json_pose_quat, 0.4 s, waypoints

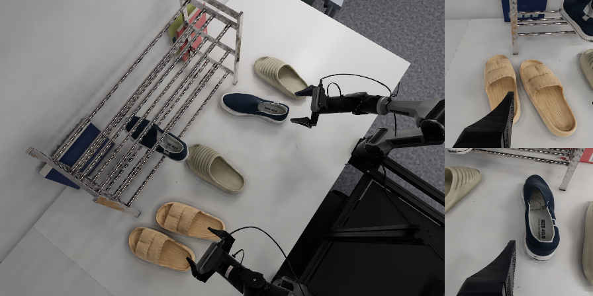R 304 -252 114, 75 33 -57, 40 -92 0, 100. L 299 330 195, 81 -1 -59, -2 -100 -2, 99. Camera 266 277 1193, 15 -22 -96, -82 -58 0
{"right": {"position": [0.304, -0.252, 0.114], "rotation": [0.096, -0.867, -0.180, -0.455], "gripper": 0.100}, "left": {"position": [0.299, 0.330, 0.195], "rotation": [0.003, -0.892, 0.014, -0.453], "gripper": 0.099}}

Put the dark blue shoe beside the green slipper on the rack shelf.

{"left": {"position": [0.298, 0.325, 0.194], "rotation": [-0.008, -0.892, 0.015, -0.451], "gripper": 0.100}}
